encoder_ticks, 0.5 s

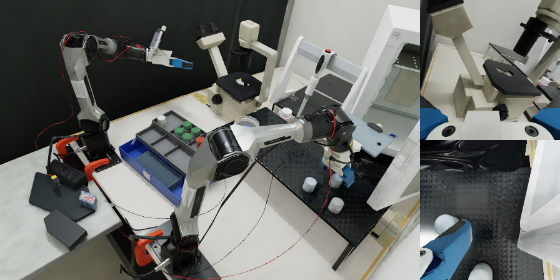R joints -25 99 -99 7 60 118, 453 -434 198, 53 -4 -85, -6 -100 1, 60. L joints 35 90 -55 -90 60 -128, 457 306 218, 86 -48 -16, -38 -83 42, 59. Camera -255 -626 849, 50 54 -67, 77 -63 7
1762,3170,927,2125,2730,3395,60,2448,3072,1417,1021,2729,596,59

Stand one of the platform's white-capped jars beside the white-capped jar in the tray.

1760,3203,916,2127,2738,3395,61,2448,3072,1417,1021,2729,596,60
